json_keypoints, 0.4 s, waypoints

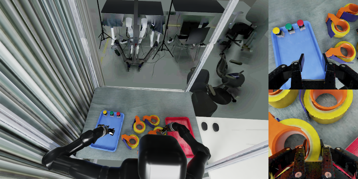R 447 -184 40, 16 45 -88, 77 -62 -17, 31. L 356 269 226, 52 -24 -82, -41 -91 1, 46. Camera -67 69 1284, 62 3 -78, 6 -100 2
{"right": {"points": [428.3, -237.2, 146.0, 427.9, -168.1, 44.6, 466.6, -199.4, 35.8]}, "left": {"points": [293.8, 298.6, 324.7, 342.4, 239.3, 226.6, 369.8, 299.6, 226.1]}}

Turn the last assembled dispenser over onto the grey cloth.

{"right": {"points": [428.2, -236.2, 139.0, 439.5, -176.1, 35.2, 454.8, -188.5, 31.7]}, "left": {"points": [293.9, 298.6, 324.8, 342.3, 239.2, 226.6, 369.8, 299.8, 226.1]}}
